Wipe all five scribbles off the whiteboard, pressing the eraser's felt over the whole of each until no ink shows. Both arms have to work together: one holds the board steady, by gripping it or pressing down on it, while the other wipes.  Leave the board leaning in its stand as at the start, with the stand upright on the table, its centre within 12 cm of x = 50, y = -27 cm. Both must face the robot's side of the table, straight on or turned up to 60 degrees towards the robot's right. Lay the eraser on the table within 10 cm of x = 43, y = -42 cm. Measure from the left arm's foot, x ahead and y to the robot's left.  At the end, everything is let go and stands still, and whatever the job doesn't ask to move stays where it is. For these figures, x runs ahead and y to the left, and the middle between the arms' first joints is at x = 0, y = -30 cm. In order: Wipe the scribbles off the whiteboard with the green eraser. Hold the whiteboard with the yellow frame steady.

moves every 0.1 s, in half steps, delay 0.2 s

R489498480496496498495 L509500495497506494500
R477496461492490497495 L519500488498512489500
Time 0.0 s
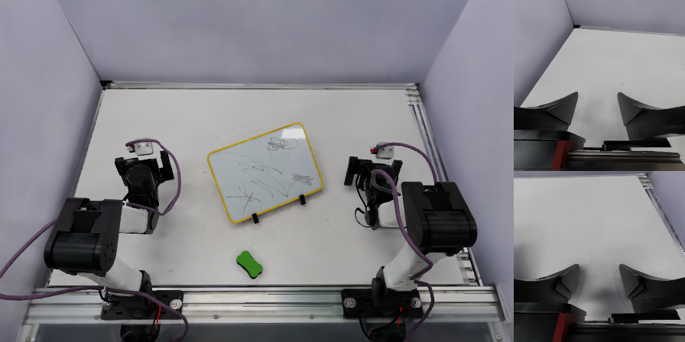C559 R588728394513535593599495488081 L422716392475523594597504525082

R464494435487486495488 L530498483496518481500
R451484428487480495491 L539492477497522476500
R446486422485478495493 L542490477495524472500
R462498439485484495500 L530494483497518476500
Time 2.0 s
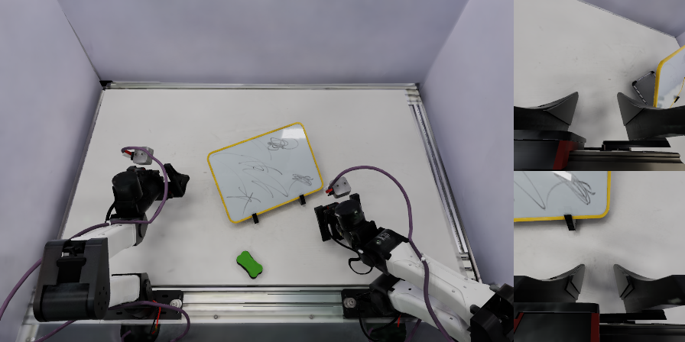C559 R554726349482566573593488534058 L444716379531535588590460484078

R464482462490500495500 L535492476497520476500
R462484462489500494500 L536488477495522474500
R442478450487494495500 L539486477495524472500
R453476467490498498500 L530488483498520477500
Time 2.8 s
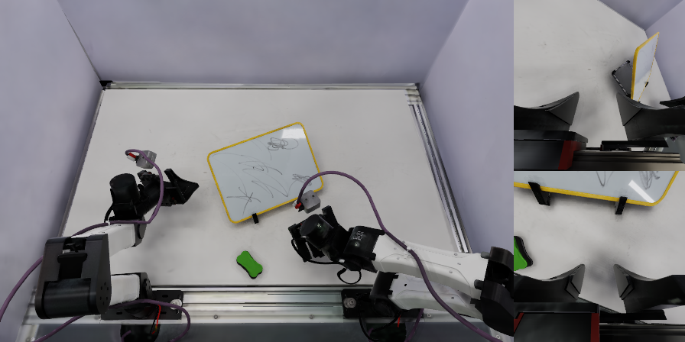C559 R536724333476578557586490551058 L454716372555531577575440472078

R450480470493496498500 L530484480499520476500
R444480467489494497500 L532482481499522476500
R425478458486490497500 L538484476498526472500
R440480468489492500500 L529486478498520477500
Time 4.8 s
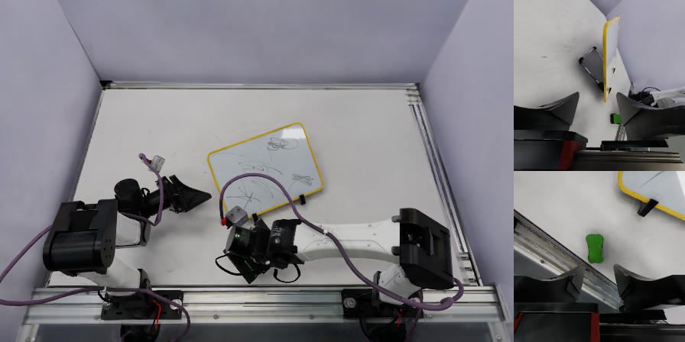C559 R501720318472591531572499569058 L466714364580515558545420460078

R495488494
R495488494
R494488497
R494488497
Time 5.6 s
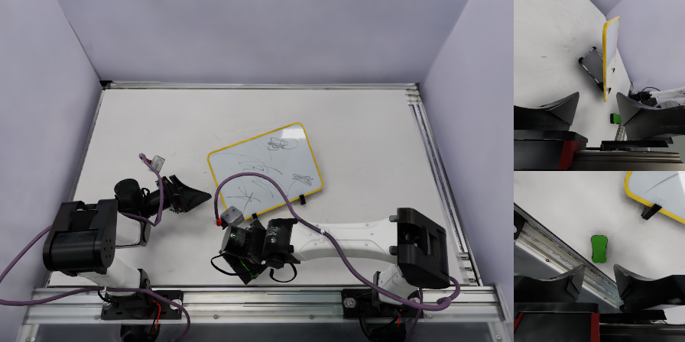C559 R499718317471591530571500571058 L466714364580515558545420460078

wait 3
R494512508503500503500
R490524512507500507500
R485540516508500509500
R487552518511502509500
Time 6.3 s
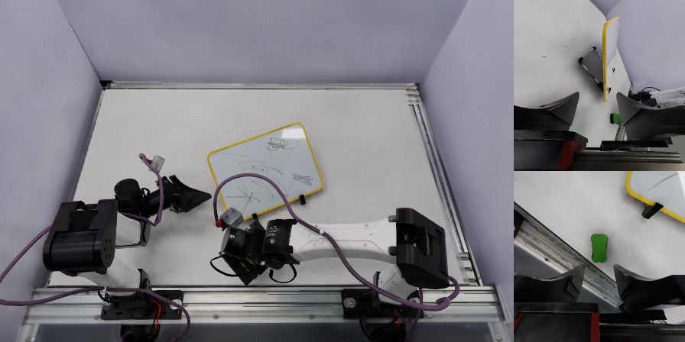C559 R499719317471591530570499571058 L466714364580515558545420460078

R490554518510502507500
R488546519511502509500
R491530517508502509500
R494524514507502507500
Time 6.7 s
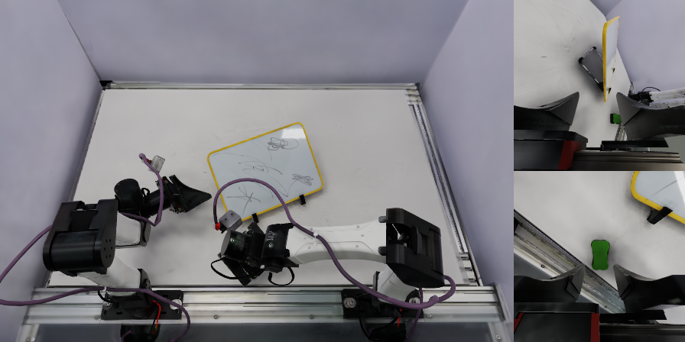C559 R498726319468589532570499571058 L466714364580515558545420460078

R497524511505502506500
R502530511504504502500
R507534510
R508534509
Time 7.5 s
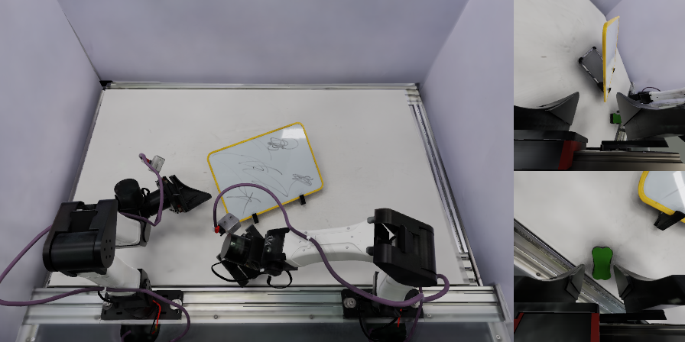C559 R496730319466588534570500571058 L466714364580515558545420460078

R510514507
R510514507
R512516507
R511514506
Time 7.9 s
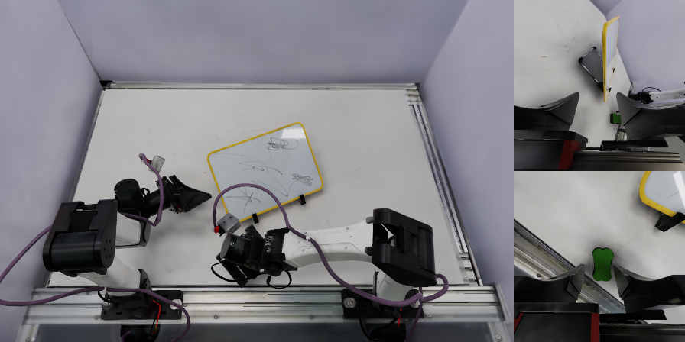C559 R495731320465587534570500571058 L466714364580515558545420460078

R505508506
R500500506
R498498504
hold
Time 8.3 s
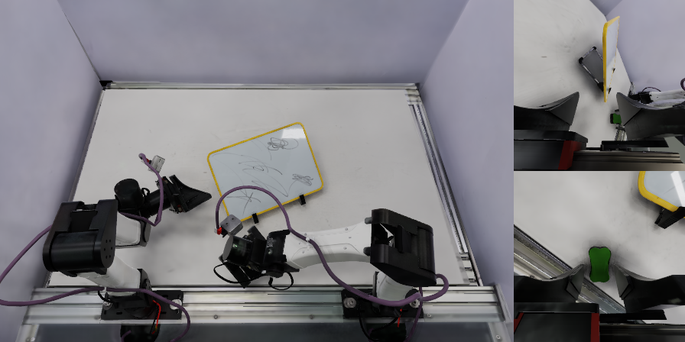C559 R497732320466587535570499571058 L466714364580515559545420460078

hold
hold
R501500499500500500460
R501500499500500500460
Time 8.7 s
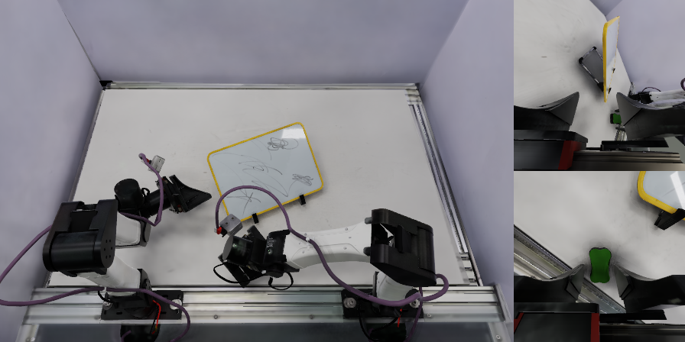C559 R497732320466587535570499571058 L466714364580515559545420460078

R501500499500500500460
R500500500500500500469
R500500500500500500469
R500500500500500500469
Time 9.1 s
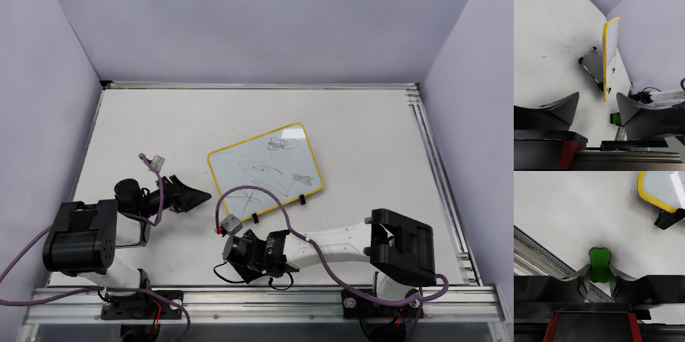C559 R497732320466587535570499571032 L466714364580515559545420460078

R504484513504502504490 L500502497499506499500
R508470526508506506490 L502502496496512496500
R511450547514510509490 L503502492492520491500
R511430567519514515490 L505500490491528487500
R511426567521514513490 L503498494492530486500
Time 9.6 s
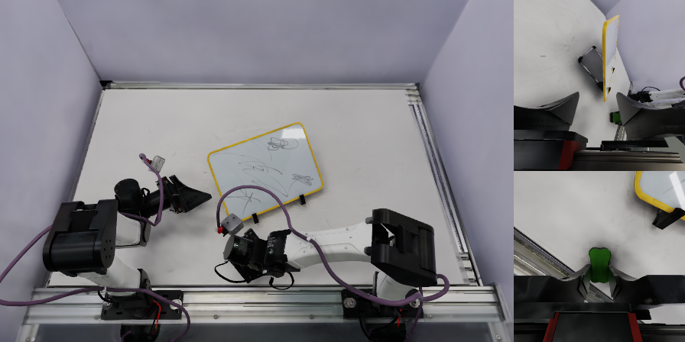C559 R497731322466586538572498569032 L466714363581515556543419460078

R509428574524512514490 L508496500493530487500
R506434577524512514490 L520494503495530489500
R503436579525512515490 L525490506497528491500
R497430585528514518490 L535492511497526491500
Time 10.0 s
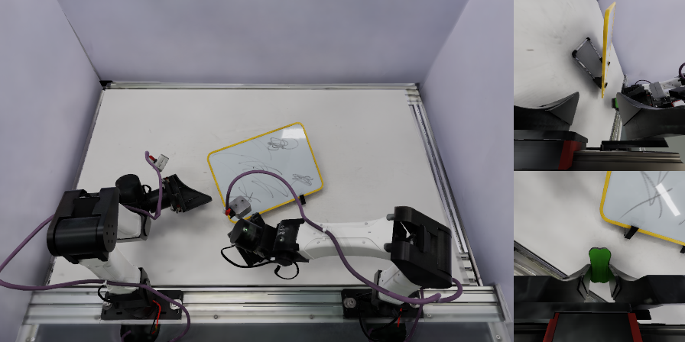C559 R499723332464580548578497563032 L468715363588513546534415459078

R491426587530514521490 L548496513497524494500
R490428586530514521490 L549498517497520497500
R489424590530514521490 L550496521500518497500
R487422589530514521490 L546494528501516499500
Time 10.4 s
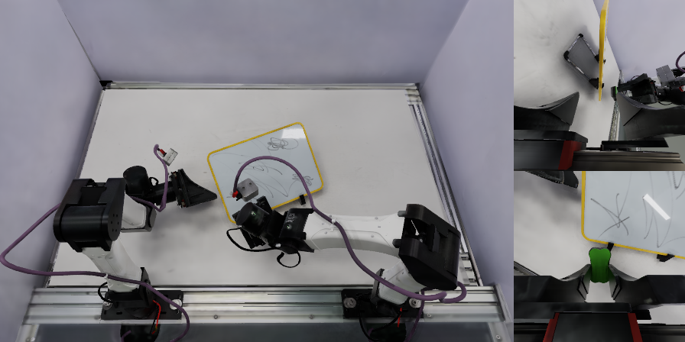C559 R501717344465572559583496555032 L474715364593512535527414457078

R484420586530512521490 L541502530499512499500
R481426567526508519490 L529504525499508499500
R478426559525506521490 L514504517
R478428553522506521490 L505504514
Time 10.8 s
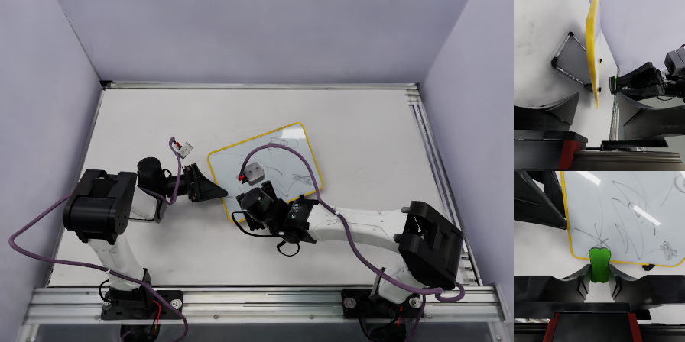C559 R502713355466564569587494548032 L481714367596511527523414454078

R478430553521506519490 L500500514
R480432549519506518490 L500500514
R477434543518504516490 L500500514
R478438537518504516490 L501500513
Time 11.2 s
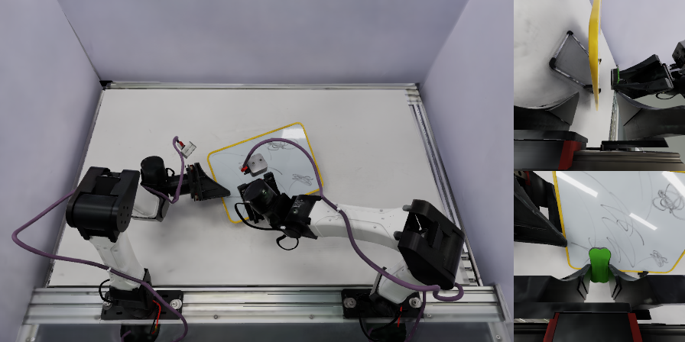C559 R502709361466558574589495544032 L481714367596511527522414455078

R479442536516502515490 L501500513
R480446535515502513490 L501502507
R483448535514502512490 L500500503
R483450532514502512490
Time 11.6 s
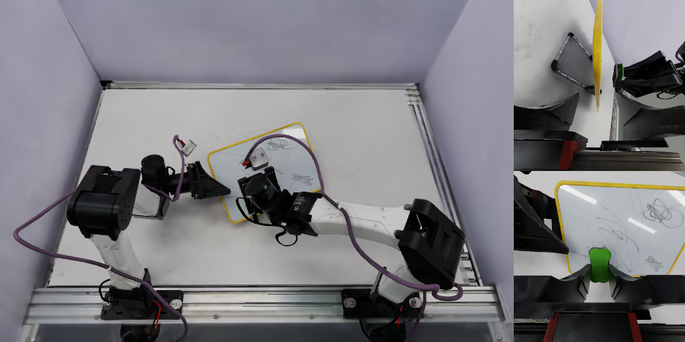C559 R501706364466555576590496543032 L482714368596511527522413455078

R481452526512502510490
R479456522511500509490
R481460518510500507490
R481462518508500509490
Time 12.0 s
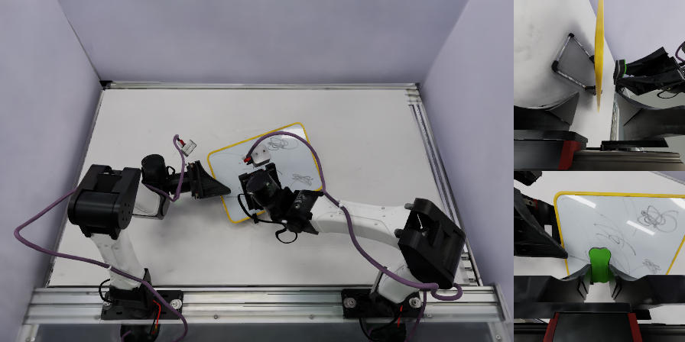C559 R501705366466553578591497542032 L482714369596511527522414455078

R482464516508500509490
R481464515508500509490
R483468514507500507490
R490480510504500504490
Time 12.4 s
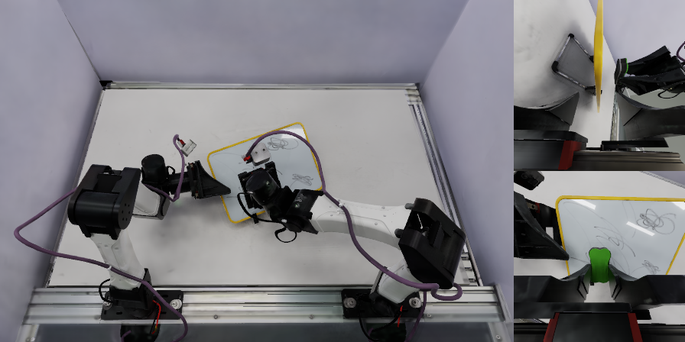C559 R500703366465551579591498542032 L482714369596511527522414455078

R496494504
hold
R501506499
R501504499
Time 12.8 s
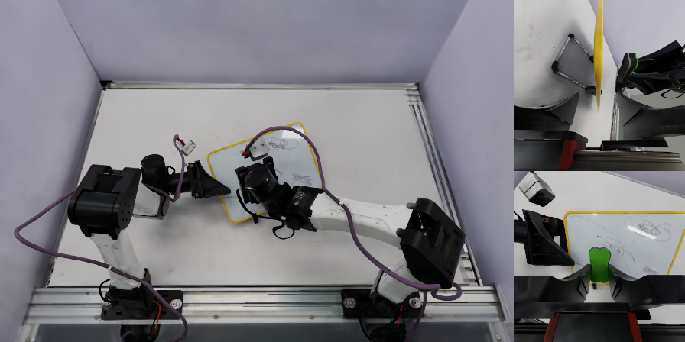C559 R498700368464548580591499541032 L482714369596511527522414455078

hold
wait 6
L506502503504500502460
L510502507507500504460
L508502506506500503460
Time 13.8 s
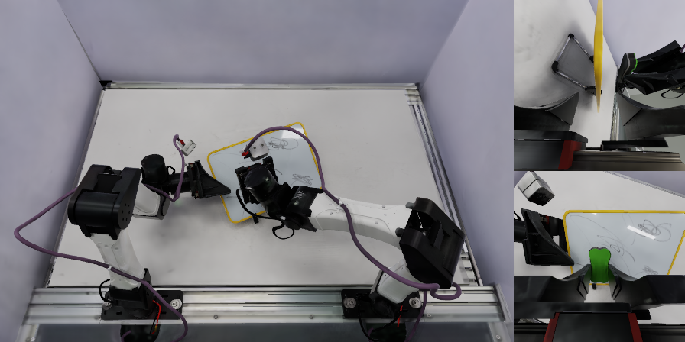C559 R499700368464548580591499541032 L482714369596511527522414455067

L508502506506500503461
L505500506506500503466
L504500504506500503484
L504502504
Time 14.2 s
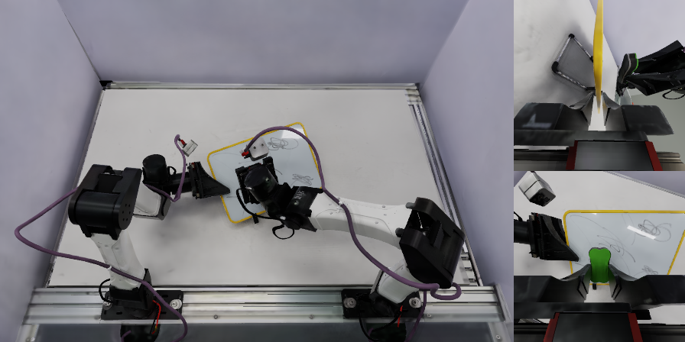C559 R499700368464548580591499541032 L482714369596511527523414454005

L504502504
L504500504
R497500511 L498504516501500504497
R492498521 L491508528498500507497
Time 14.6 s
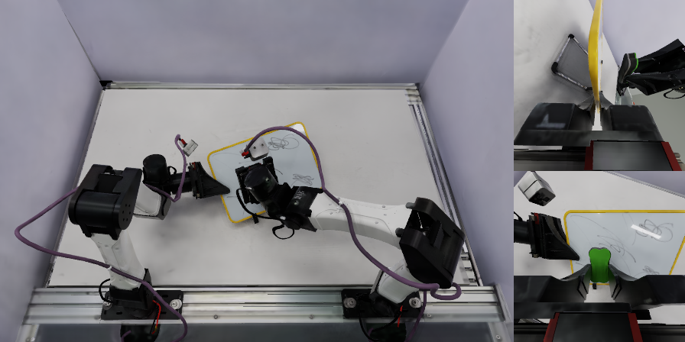C559 R499700368464548580591499541032 L483714369596511527523415453005

R482494545500498500490 L479508550498500507497
R470488561 L467510567498498507497
R461482569501494504490 L456512579
R459480571503492506490 L448516585497494503496
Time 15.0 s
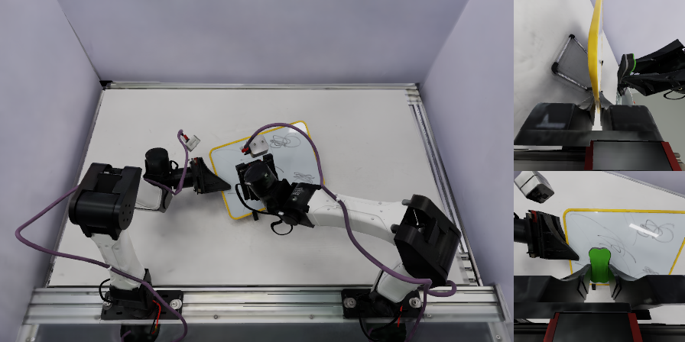C559 R498701373466549580592498540032 L483714374596513525524416452005

R457480568503492506490 L446518580
R454478571503492506490 L449518578
R452476572503492506490 L449518578
R454478571503492506490 L449518580
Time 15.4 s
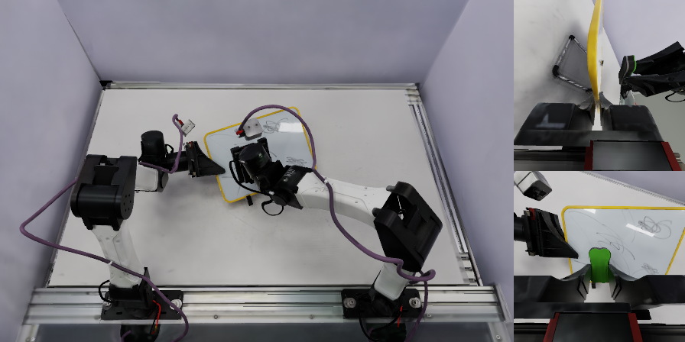C559 R494700385466549580592499539031 L477713387595514526525416453005

R469484546501492504490 L457518557
R472488537500492503490 L459520550
R473492533499492501490 L462520544
R470488539500492503490 L462520550
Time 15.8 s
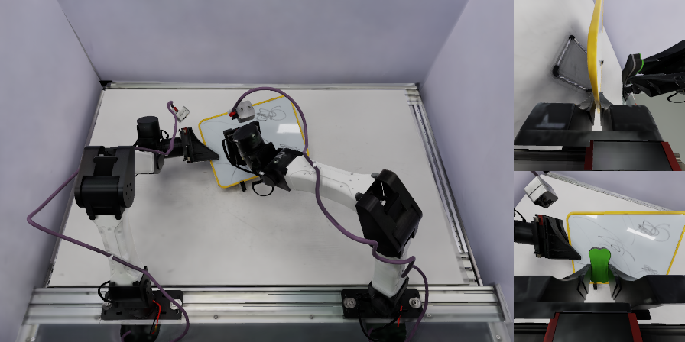C559 R490698395464547581592501540031 L473713397595514526526416453005

R476492530499494501490 L465520541500494500496
R482494522500494500490 L471520522499494499496
R481494518500494500490 L479518506500494497496
R481492518500494500490 L481518504500494497496
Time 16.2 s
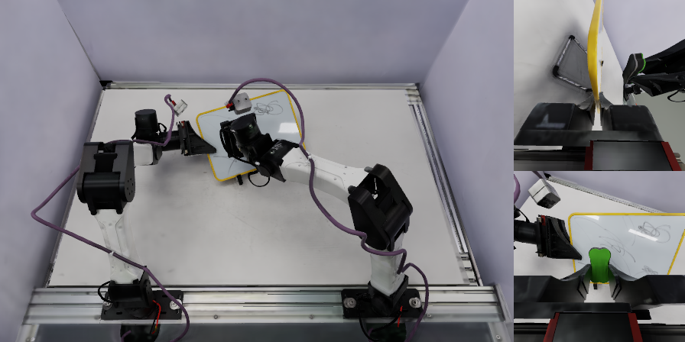C559 R487697401463547580591502541031 L471713402596514526525415453005

R482492519 L482516501500494497496
R485494519 L483516499500494497496
R485494516 L483514497
R485494516 L485514495
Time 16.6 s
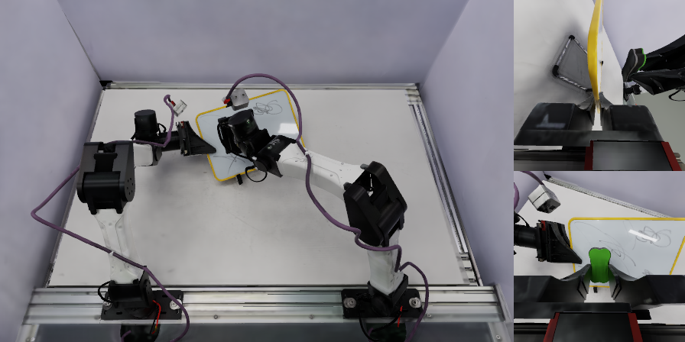C559 R485696404463547580591502541031 L471714402596513526525415453005

R485494514 L484512498
R488494508 L484512498
R489496502 L484512498
R492496500 L484512498
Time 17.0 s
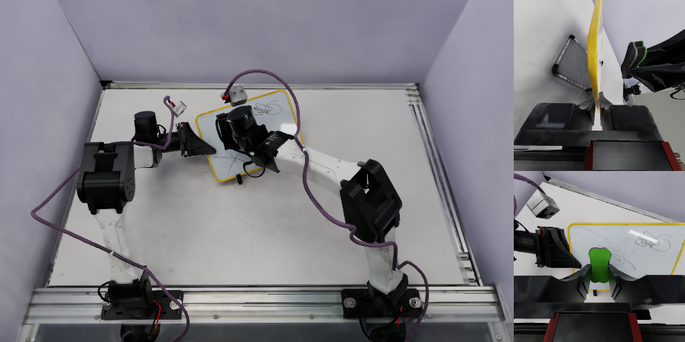C559 R485696406463547580591502541031 L471714402596513527525415453005

R490496501 L484512498
R490494501500494503490 L486510500
R492496500 L487508501
R494496500 L491508503
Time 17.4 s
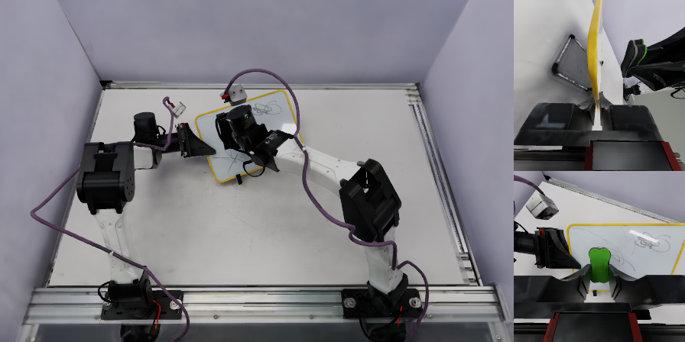C559 R484696406462547580591502542031 L470714401595512527524415453005

R497496500 L494508503
R499496501 L497508503
L499506501
L500506500
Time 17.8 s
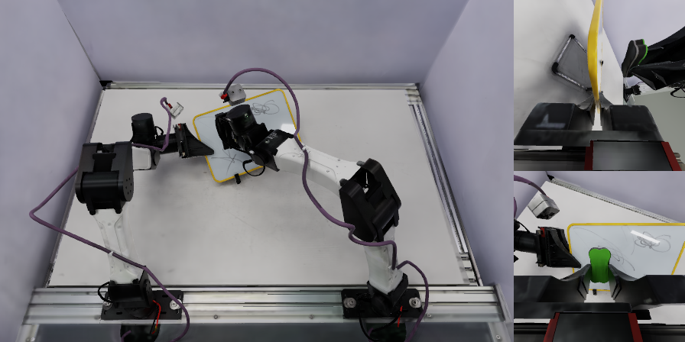C559 R484696405460547579590503544031 L469714401595512528525415453005

L500506500
L500506500
L500506500
L500506500
L500506500
R481500506 L500506500
R464504514503502500490 L500504500
R436512522 L500506500
R424526527500506497490 L500504500
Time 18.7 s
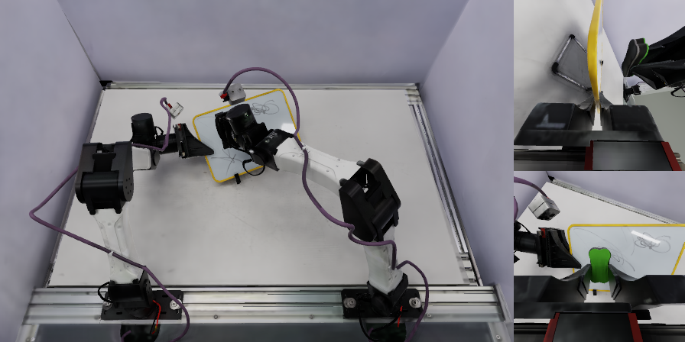C559 R482694407460545579590503544031 L469714401595512528525415453005

R426532515497504494490 L500504500
R429540506496504493490 L500504500
R438544506495506494490 L500504500
R457546510496506496490 L500504500
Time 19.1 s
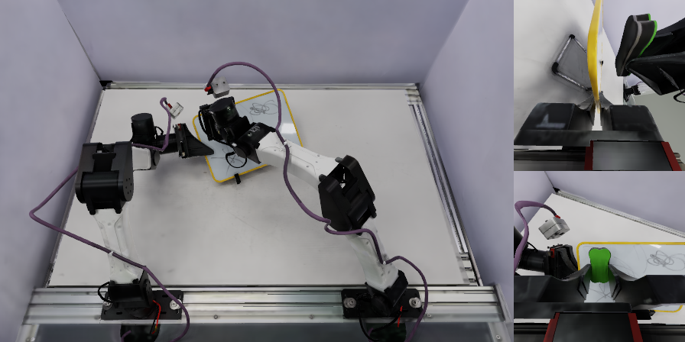C559 R470697413460543581590502544031 L469714401595512528525415453005

R474556508495506494490 L500504500
R494556497493506493490 L500504500
R500538494496504496490 L500504500
R527538502494504497490 L501504499
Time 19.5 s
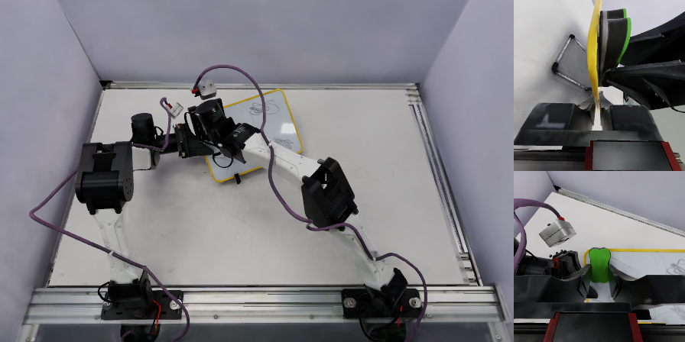C559 R464701417461543581590502543031 L469714401595512528525415453005

R552540512493504496490 L501504499
R577542521493504496490 L501504499
R600544527490504493490 L503504497
R595544529490506490490 L503504497
